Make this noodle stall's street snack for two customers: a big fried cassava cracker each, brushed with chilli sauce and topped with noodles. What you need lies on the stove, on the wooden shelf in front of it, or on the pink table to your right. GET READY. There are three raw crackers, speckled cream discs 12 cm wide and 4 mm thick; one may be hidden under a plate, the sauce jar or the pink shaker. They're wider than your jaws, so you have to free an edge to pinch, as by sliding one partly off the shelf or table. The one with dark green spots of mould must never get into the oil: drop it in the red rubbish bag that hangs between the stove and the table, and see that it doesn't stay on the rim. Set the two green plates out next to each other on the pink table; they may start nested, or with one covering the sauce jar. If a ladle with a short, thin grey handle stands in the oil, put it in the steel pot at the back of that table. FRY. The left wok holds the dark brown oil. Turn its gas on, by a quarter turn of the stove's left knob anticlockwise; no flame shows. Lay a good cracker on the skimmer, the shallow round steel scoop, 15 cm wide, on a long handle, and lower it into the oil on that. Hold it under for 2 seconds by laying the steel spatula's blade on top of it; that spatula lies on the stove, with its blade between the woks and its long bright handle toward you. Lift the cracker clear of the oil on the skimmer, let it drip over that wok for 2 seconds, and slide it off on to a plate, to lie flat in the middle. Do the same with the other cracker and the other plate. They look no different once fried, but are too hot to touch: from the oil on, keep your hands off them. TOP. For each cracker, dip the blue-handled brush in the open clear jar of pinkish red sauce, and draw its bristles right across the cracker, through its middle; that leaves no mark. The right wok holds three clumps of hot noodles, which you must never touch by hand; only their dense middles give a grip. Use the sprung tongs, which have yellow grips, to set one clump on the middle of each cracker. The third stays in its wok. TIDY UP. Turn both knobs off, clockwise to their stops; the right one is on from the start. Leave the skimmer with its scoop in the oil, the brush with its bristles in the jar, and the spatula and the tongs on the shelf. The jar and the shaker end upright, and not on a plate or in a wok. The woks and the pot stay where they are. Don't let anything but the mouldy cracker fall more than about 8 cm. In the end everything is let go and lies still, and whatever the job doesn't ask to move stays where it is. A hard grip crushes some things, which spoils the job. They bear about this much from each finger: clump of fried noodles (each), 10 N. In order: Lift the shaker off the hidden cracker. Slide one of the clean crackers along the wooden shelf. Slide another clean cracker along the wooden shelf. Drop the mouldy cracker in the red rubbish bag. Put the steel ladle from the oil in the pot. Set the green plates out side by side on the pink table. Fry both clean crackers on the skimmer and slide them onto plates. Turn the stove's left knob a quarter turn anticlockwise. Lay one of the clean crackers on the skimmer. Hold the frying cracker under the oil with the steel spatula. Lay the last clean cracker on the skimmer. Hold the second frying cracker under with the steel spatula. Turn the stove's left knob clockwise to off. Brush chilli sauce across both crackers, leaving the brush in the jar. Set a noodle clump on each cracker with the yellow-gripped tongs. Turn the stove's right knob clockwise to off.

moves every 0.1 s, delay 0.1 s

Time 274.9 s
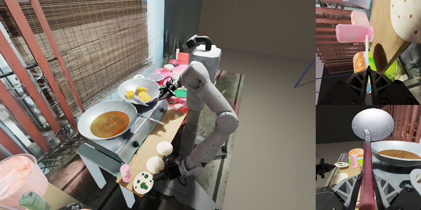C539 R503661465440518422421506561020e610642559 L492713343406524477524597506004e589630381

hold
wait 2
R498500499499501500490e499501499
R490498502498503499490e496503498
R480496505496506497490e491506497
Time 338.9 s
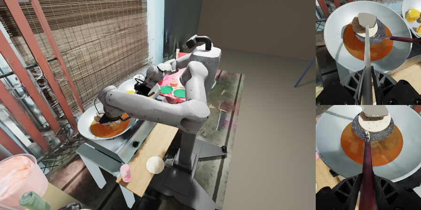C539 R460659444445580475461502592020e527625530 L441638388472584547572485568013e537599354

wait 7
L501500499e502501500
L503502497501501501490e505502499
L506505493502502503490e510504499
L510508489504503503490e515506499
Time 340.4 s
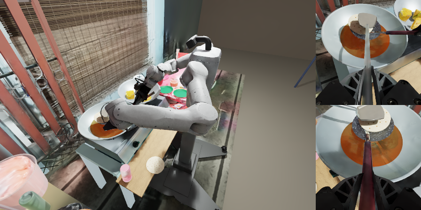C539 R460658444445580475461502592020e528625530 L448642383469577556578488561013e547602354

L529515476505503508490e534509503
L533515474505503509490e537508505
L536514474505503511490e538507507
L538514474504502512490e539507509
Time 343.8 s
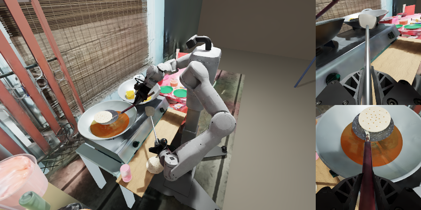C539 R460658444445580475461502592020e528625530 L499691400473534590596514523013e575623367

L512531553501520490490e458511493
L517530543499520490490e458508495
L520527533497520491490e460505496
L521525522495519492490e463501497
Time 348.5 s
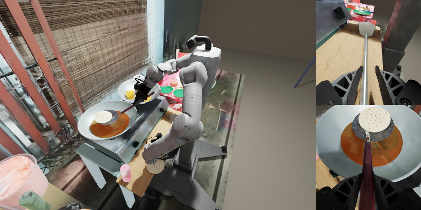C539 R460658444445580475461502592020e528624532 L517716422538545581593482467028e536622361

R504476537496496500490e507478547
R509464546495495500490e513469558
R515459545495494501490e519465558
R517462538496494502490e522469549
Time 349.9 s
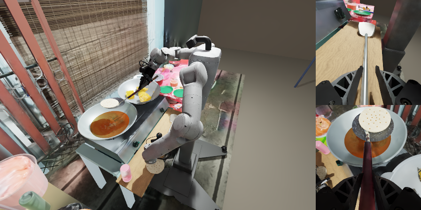C539 R467641467450577461451511587020e537608561 L517716423538545581593482467028e536622361

R494503527499504501490e516498516
R493504536499505501490e521497520
R494504545500505501490e527496523
R495504552500506502490e532495525
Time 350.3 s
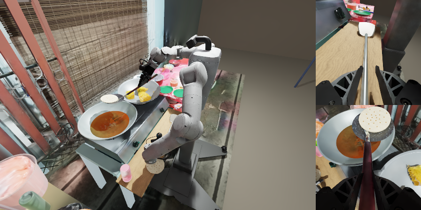C539 R465642479446576463456512589020e544607568 L517716423538545581593482467028e536622361

R498503558500507502490e538494526
R502503564500508502490e543492525
R506503568501508502490e548490524
R511503571501508501490e553489521
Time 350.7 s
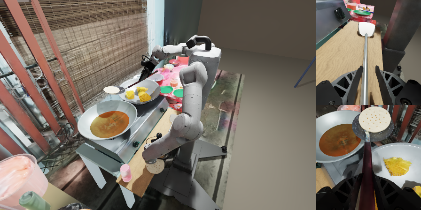C539 R464643504441574469465511593020e561604578 L517716423538545581593482467028e536622361

R518502573502508501490e557487517
R525501574502508501490e561486512
R531501572503508500490e563485507
R537501570503508499490e563484501
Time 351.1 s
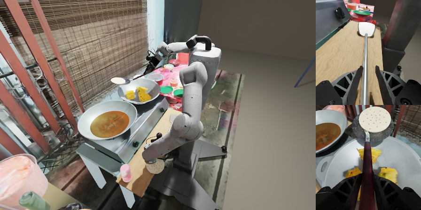C539 R472643534436574477475508596020e584599585 L517716423538545581593482467028e536622361

R543499565503508499490e564483494
R549500562504508498490e564482488
R553500556504508497490e561482482
R555499550503508497490e558483477
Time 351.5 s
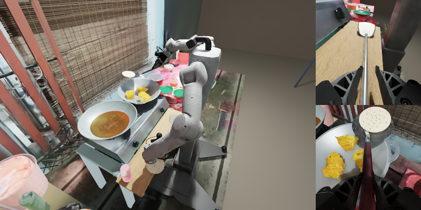C539 R489643560436576488486504599020e610592582 L517716423538545581593482467028e536622361

R557498543502507497490e554483472
R558499537502507496490e549483469
R557499531502507495490e543485467
R554499524502507495490e538487466
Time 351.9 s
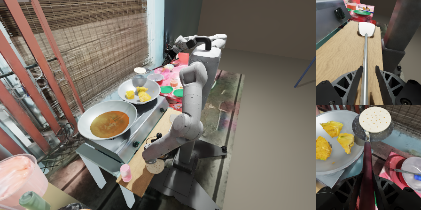C539 R513642578439579497496501600020e631585571 L517716423538545581593482467028e536622361

R551498519502507495490e533488466
R547499514501506496490e528489467
R542499510500505496490e522491470
R535499507500504497490e517493474
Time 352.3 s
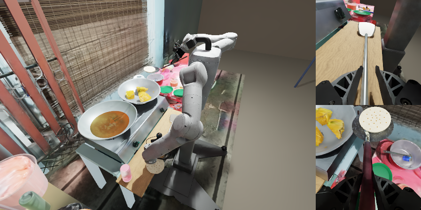C539 R533642585444583503504499600020e644581558 L517716423538545581593482467028e536622361

R528499505500504497490e513494479
R520500503500503498490e509496484
R512500501e505498491
R505500500e502499496
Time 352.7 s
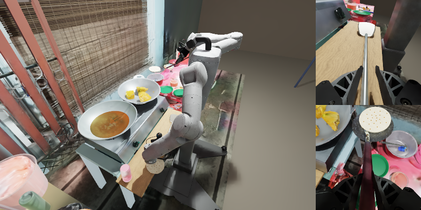C539 R543641587448585506509498600020e650578551 L517716423538545581593482467028e536622361

hold
hold
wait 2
R500503500e499499501
R499507501500499499490e498495503
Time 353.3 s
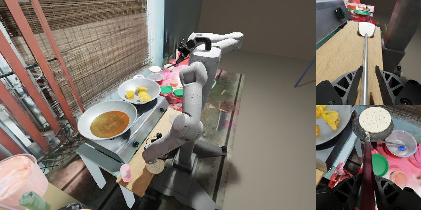C539 R544641587448585506509498600020e650578550 L517716423538545581593482467028e536622361

R498512501501498499490e495491505
R497517501502498499490e493486506
R498524500502497498490e491483508
R499530497501496498490e488480510
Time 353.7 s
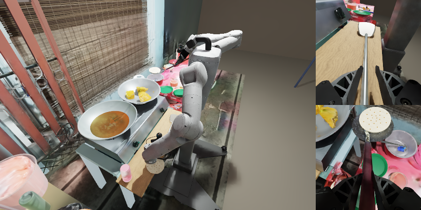C539 R542646588448585507506496600020e648574551 L517716423538545581593482467028e536622361

R500534496501496499490e485478512
R502537494501497499490e482477513
R505540491500497499490e479478515
R508541487e476480517
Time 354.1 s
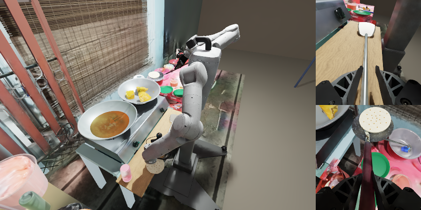C539 R541659587447584507501493600020e641565556 L517716423538545581593482467028e536622361

R512542486498499500490e474482518
R516541483497500501490e472485518
R521540482497502500490e472489519
R525537481497504500490e471492519
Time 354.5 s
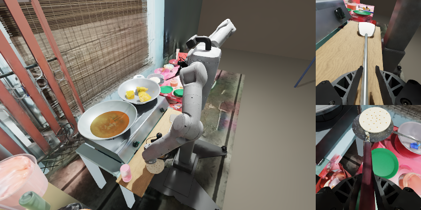C539 R545674582444583505500494600020e631559563 L517716423538545581593482467028e536622361

R528534480496505500490e471495519
R532530480495506499490e473499518
R533526482496507499490e475502516
R534521485497508499490e477504515
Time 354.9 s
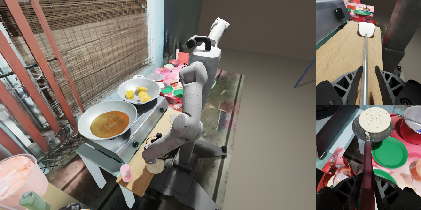C539 R555685575442582506508498600020e620557570 L517716423538545581593482467028e536622361

R535518486496508499490e479506514
R533514488497508499490e482507512
R530511491498507498490e485507510
R525508492498506498490e489506508
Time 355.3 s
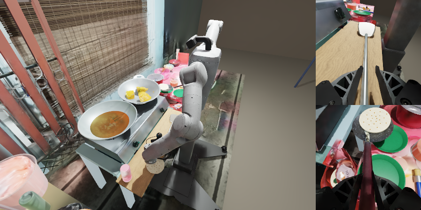C539 R567691571443582510520502598020e612559575 L517716423538545581593482467028e536622361

R519506494499505499490e492505505
R512504496499503499490e496504503
R506502497e498501501
R502501500
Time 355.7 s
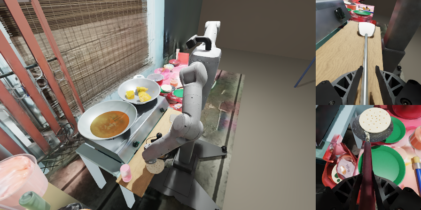C539 R573693569445582512525503597020e609561576 L517716423538545581593482467028e536622361

hold
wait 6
R499501506497500500490
R499501511494500499490
R498501517494500499490
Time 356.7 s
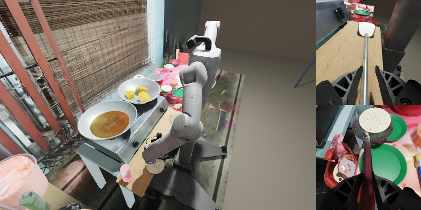C539 R574694570445583509526507596020e608560577 L517716423538545581593482467028e536622361

R498500514496499500490e483498504
R498500514496499500490e481500506
R501503512494499499490
R499502516494500499490
